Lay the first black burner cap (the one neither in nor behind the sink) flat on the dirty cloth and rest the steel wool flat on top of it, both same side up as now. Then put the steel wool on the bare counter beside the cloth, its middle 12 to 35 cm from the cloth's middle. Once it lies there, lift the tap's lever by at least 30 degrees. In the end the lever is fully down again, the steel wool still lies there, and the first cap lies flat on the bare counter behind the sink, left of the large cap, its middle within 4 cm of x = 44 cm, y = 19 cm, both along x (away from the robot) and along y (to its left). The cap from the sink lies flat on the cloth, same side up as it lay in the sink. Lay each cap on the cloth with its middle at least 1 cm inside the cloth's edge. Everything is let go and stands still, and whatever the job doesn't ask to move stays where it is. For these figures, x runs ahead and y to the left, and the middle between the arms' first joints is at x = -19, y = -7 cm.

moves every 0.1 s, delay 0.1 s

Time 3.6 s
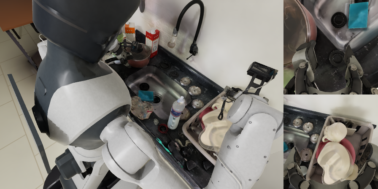C553 R599614336548557567582499442121e546632241 L483668439549587510492516402053e374630424

L482521497501514513500
L485519499502514513500e508481514
L488517500502514513500e512486514
L489515501502515513500
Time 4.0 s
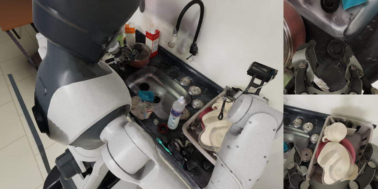C553 R599614336548557567582499442121e546632241 L476677438533594503468514406053e375622429

L492513501502514511500
L498508500500508506500
L498507499500508507500e511496508
L495508500501511509500e514494510
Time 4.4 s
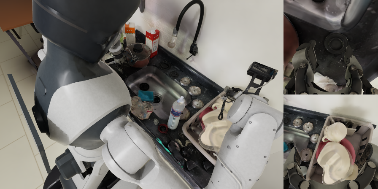C553 R599614336548557567582499442121e546632241 L473682437519598500451510413053e380624432

L495506502502509507500
L498505501501508506500
L498505500501509508500
L499505500501509507500e515486512
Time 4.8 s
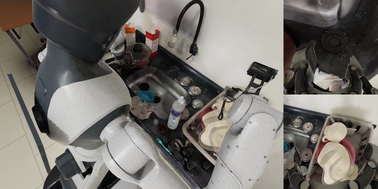C553 R599614336548557567582499442121e546632241 L471685437508600500438505421053e385623435

L498502502501506505500
L497502502501505504500
L497504501501506505500
L498503500500504503500
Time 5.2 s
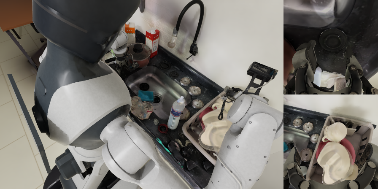C553 R599614336548557567582499442121e546632241 L470686437500600501431501428053e389620438

hold
hold
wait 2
L500503500
L499505500
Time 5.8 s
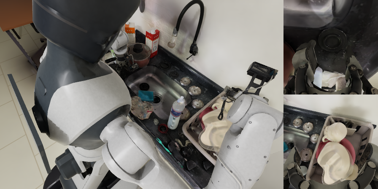C553 R599614336548557567582499442121e546632241 L470687438499600501429500429053e390618439

L498507500
L498507500e501491503
L498507500e501489503
L497505503
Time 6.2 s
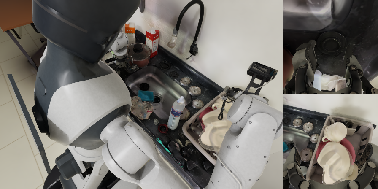C553 R599614336548557567582499442121e546632241 L469689437499600500429499429053e390617439

L499505501
L500505501
L500505500e503493503
L500504499e503491503
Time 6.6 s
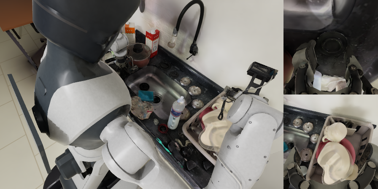C553 R599614336548557567582499442121e546632241 L469692437499600500429499429053e390616439

L499503502
L500503502
L500503501
L500504500
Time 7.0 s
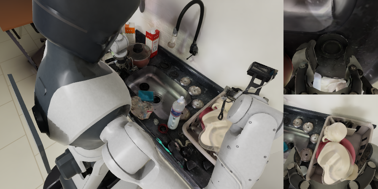C553 R599614336548557567582499442121e546632241 L469692438499600501429500429053e391614440

L500505499
L500500500
L500500500
L500500500
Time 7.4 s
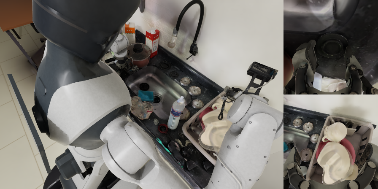C553 R599614336548557567582499442121e546632241 L469693438499600501429500429053e391614440

hold
hold
hold
L500500500501500500460
L500500500500500499460
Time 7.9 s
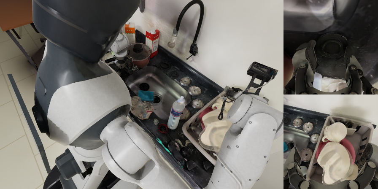C553 R599614336548557567582499442121e546632241 L469692438499600501429500429047e391614440

L499499499500500500460
L499499499500500500464
L500499499500500500464
L501499499500500500464
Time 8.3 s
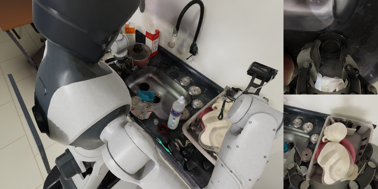C553 R599614336548557567582499442121e546632241 L469692438499600501429500429036e391614440

L502488497
L503477495
L509477485501502499490
L513483475
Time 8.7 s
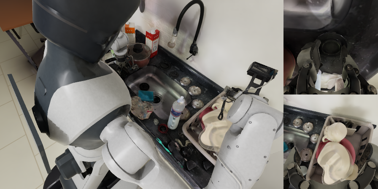C553 R599614336548557567582499442121e546632241 L470687436498600501429499429036e392613441

L515486468500503499490e516495506
L515492469500503499490e519494506
L515496468500504499490
L515499465500504499490
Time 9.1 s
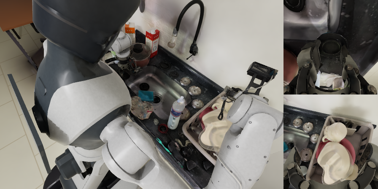C553 R599614336548557567582499442121e546632241 L475683424499600501428500431036e398612443

L510499477
L510499478500504500490e520494504
L512499472500504500490e528492505
L514499466500506500490
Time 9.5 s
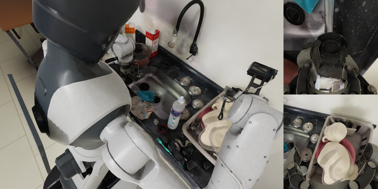C553 R599614336548557567582499442121e546632241 L480683414499600501425500434036e407613444

L514499466500506500490
L514500465500506500490
L513500470500506500490e533491500
L513499471500506500490e534486499
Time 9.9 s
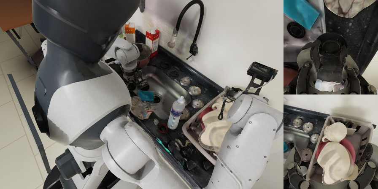C553 R599614336548557567582499442121e546632241 L486683400499600501420499440036e420614444

L514498471501506500490
L511499476500505499490
L510500475500506500490
L513500471501506500490e537486491
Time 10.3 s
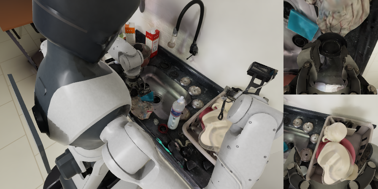C553 R599614336548557567582499442121e546632241 L491683388499600501415500447036e434610442

L509500479500504500490e528479494
L509499484501505499490
L511500478501505499490
L512501473500505500490
